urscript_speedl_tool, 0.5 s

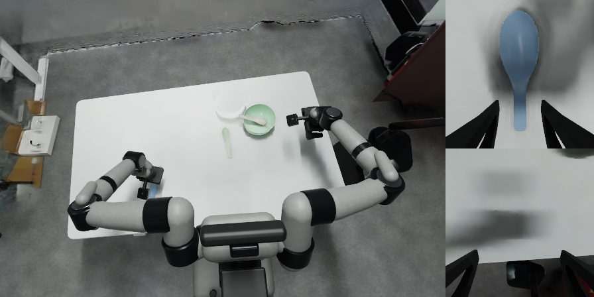R 357 1080 499, -1 100 0, -6 0 100, 89. L -310 1198 310, 0 100 -1, -98 0 20, 44. Camera 1232, -1 94 35, 100 1 0

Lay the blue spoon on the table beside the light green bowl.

speedl(in_tool([0.000, 0.000, 0.000, 0.00, 0.00, 0.00]), a=5) # right
rq_move(0) # right
speedl(in_tool([0.002, -0.001, 0.021, -0.01, -0.01, -0.02]), a=5) # left
rq_move(131) # left
